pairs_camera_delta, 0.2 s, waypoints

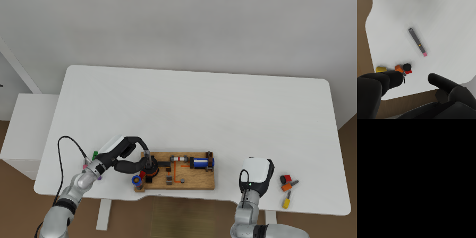R 262 184 1053, 40 12 91, -9 -98 17, 35, tips -11 86 193, -12 138 196, -17 98 120, -37 101 116, -58 103 121. L -108 120 1061, 89 15 42, 6 -98 21, 16, tips -6 88 195, -5 120 199, 5 92 124, 26 97 121, 46 101 126. Camera 1193, 0 -45 -89

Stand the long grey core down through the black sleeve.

R: position x=+0 y=+0 z=+0 rotation rx=+0.0 ry=+0.0 rz=+0.0 grip=+5 | L: position x=-1 y=-1 z=+6 rotation rx=-2.5 ry=-0.2 rz=+0.3 grip=-16 thumb thumb_x=+0 thumb_y=+0 thumb_z=+0 index index_x=+0 index_y=-1 index_z=+0
